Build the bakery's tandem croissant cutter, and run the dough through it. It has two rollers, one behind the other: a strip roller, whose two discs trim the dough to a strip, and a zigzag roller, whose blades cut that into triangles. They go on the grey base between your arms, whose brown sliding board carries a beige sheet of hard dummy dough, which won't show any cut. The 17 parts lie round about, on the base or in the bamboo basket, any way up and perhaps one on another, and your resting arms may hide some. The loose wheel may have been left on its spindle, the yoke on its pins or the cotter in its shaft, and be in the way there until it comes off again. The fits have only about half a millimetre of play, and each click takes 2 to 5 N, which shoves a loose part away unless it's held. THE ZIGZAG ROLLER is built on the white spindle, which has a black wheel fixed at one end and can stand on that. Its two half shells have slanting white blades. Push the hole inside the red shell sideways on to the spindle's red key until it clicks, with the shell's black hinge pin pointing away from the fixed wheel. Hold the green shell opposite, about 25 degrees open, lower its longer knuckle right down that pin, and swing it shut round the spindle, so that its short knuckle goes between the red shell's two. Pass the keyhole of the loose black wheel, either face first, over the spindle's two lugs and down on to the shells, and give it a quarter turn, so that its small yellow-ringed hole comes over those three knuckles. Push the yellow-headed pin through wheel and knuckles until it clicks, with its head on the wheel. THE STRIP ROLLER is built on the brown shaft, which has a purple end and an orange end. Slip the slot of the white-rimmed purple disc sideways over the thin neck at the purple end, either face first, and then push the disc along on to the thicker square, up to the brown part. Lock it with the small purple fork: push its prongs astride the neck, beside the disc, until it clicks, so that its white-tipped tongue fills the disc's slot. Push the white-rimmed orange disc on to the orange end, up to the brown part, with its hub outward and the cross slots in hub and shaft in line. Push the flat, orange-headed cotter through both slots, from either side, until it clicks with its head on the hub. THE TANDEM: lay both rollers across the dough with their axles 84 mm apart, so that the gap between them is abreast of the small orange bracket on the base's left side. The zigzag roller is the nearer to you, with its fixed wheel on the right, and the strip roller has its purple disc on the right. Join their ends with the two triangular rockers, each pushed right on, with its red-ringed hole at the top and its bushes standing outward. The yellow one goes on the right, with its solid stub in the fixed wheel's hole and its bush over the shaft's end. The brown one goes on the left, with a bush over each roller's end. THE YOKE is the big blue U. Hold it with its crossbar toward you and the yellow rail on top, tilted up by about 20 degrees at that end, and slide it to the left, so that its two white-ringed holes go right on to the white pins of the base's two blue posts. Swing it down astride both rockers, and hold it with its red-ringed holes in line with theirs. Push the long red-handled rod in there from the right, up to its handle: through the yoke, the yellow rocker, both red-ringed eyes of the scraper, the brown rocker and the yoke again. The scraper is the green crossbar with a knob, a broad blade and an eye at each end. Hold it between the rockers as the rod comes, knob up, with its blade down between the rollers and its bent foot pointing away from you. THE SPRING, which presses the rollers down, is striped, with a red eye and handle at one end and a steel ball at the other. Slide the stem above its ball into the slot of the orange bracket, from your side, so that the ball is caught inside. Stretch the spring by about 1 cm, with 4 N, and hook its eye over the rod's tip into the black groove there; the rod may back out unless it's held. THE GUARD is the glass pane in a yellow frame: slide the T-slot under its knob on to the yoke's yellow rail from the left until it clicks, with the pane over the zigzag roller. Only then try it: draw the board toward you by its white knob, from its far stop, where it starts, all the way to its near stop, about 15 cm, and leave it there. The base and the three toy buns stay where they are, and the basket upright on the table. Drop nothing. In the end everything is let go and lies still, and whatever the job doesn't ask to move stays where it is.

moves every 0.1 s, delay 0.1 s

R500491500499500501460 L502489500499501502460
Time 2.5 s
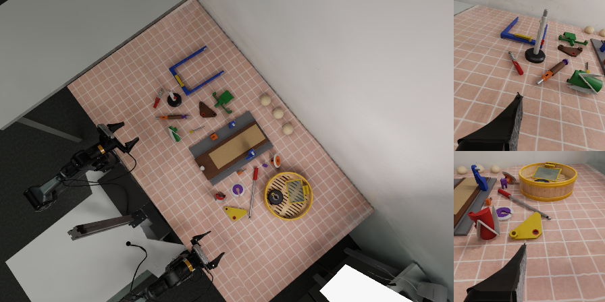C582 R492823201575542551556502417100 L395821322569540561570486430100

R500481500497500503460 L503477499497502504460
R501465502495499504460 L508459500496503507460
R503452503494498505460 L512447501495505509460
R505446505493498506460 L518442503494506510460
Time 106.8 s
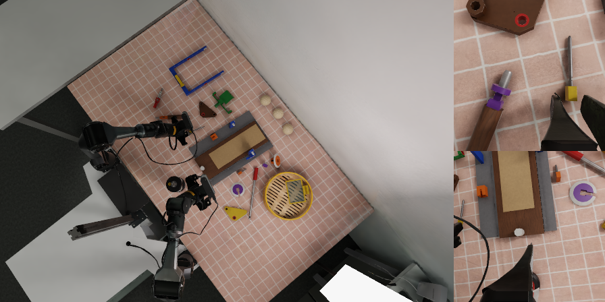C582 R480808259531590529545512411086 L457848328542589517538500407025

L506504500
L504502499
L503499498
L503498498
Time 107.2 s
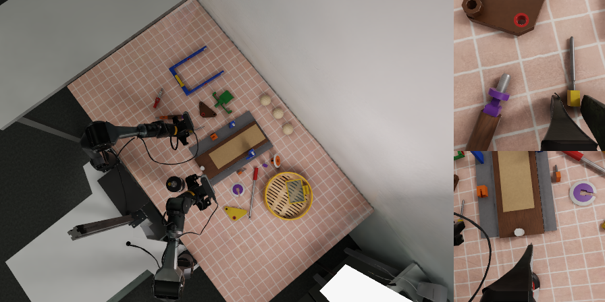C582 R480808259531590529545512411086 L458850328542589517538500407025

L502499498
L502499498
L502499498
L501499499
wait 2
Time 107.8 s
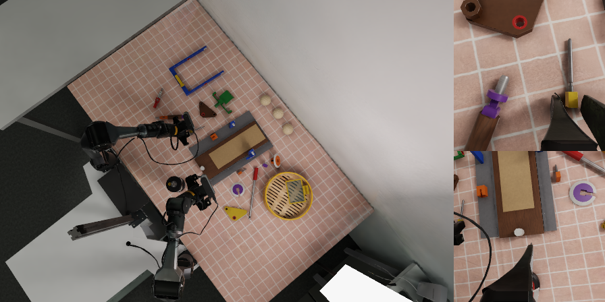C582 R480808259531591529545512411086 L458850328543589517538499407025

hold
L500500500500500500475
L500500500500500500475
L500500500500500500489
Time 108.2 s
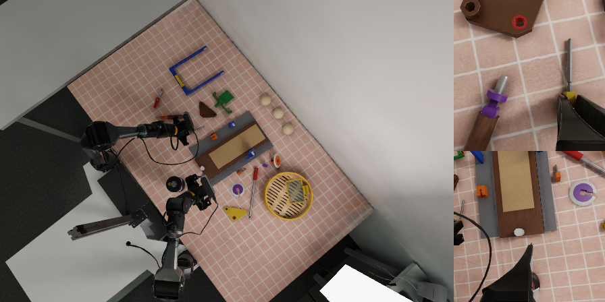C582 R480808259531591529545512411086 L458850328543589517538499407010

L500500500500500500492
L500500500500500500492
L500500500500500500492
L500494500
L500488500
L499479499
L498472499
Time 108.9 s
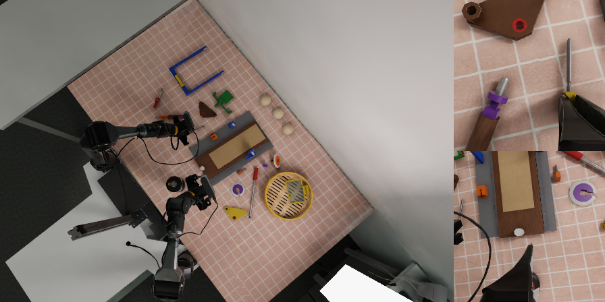C582 R480808259531591529545512411086 L459848328543588517538499407009

L498478499
L497488499
L497495499
L497498499
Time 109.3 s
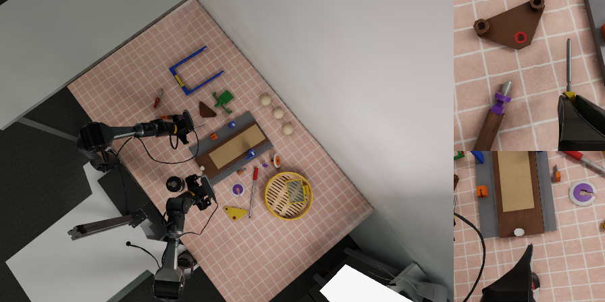C582 R480808259531591529545512411086 L459842328544588517538499407009

L497497499
L497497499
L498497499
hold
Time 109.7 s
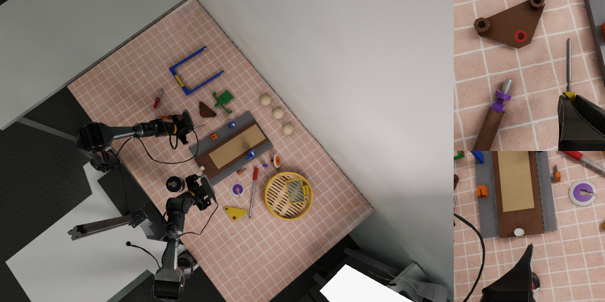C582 R480808259531591529545512411086 L459842328543589517538499407009

hold
hold
hold
R497498504502496500500 L495489497499500501492
R495496507505493500500 L490477493497499502492
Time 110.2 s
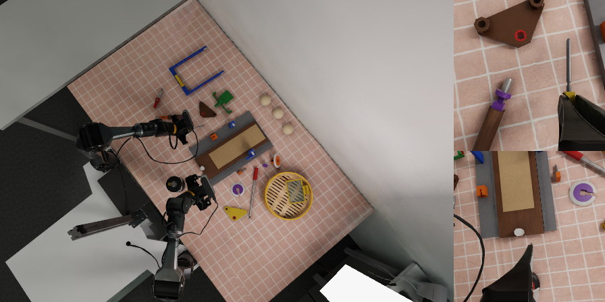C582 R480808259531591529545512412086 L458841327543589516537499407009

R493495510506490500500 L485469487495498503492
R493494513508488500500 L482467482492497503492
R493494514508488500500 L480468479490496504492
R495496511506491500500 L486480485492497503492
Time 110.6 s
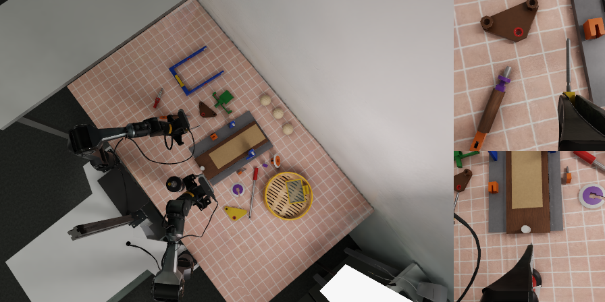C582 R478806261528589536553517417086 L454831324540591513539496408009

R494495510506492499500 L485482481491496503492
R493494511507491499500 L483481476489495503492
R492493512508489499500 L480476471487495504492
R493494510507491500500 L486483479490496503492
